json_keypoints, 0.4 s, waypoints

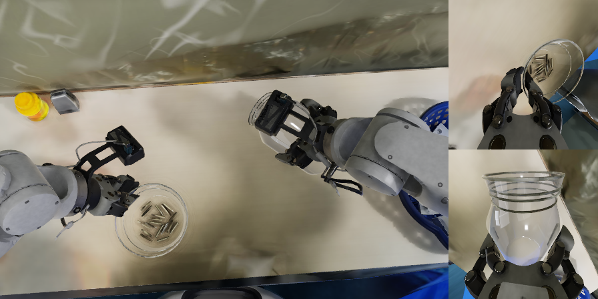R 455 -126 87, 37 37 -85, 85 -50 15, 108. L 333 183 51, 10 -43 -90, -69 -68 24, 2. Camera 233 3 797, 25 0 -97, 1 -100 0
{"right": {"points": [411.5, -170.3, 189.0, 401.0, -93.9, 77.0, 509.9, -157.8, 96.1]}, "left": {"points": [320.3, 234.1, 159.1, 325.2, 175.7, 53.8, 340.0, 190.3, 48.6]}}

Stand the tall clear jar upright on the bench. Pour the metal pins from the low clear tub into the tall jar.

{"right": {"points": [400.3, -155.8, 179.5, 434.0, -68.0, 93.2, 500.1, -123.0, 106.9]}, "left": {"points": [320.3, 234.1, 159.1, 325.7, 176.2, 53.6, 339.5, 189.8, 48.7]}}
